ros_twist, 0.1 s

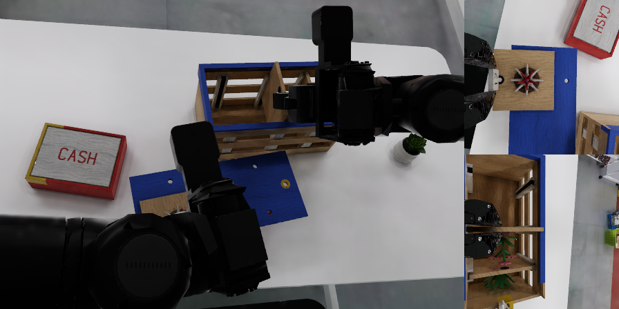R 545 -34 150, 59 3 -81, 7 -100 1, 7. L 286 154 139, 21 3 -98, 17 -99 0, 33. Camera 151 209 735, 43 -20 -88, -10 -98 17

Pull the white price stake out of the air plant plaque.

right_twist: {linear: {x: 0.002, y: 0.004, z: -0.022}, angular: {x: 0.00, y: 0.00, z: 0.00}}
right_gripper: {position: 0.000}
left_twist: {linear: {x: -0.004, y: -0.003, z: 0.007}, angular: {x: 0.00, y: 0.00, z: 0.00}}
left_gripper: {position: 0.020}
